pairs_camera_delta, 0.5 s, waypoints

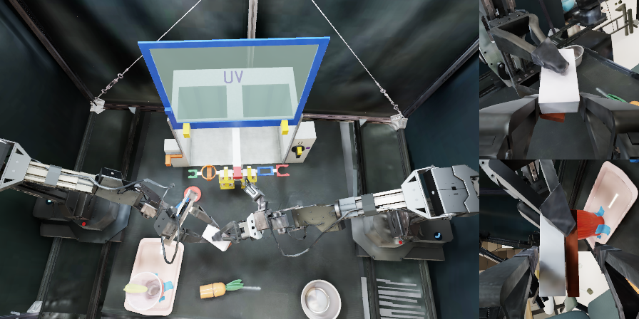R -54 205 769, -94 26 22, 27 17 95, 52. L -75 195 774, 86 49 14, -50 87 1, 34. Camera 1000, 1 -39 -92

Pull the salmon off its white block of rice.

R: position x=+85 y=-11 z=-2 rotation rx=-8.2 ry=-1.1 rz=+9.6 grip=+1 | L: position x=+24 y=+11 z=+15 rotation rx=+4.8 ry=+15.6 rz=-9.6 grip=-33
